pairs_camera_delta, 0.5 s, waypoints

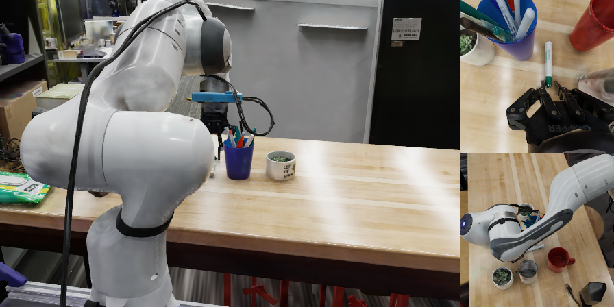R -49 7 1315, -1 100 -6, -100 -1 0, 29. Camera 529, 0 -92 -38

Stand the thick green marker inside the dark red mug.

position x=+0 y=+2 z=-7 rotation rx=-0.3 ry=-0.7 rz=+0.9 grip=-3
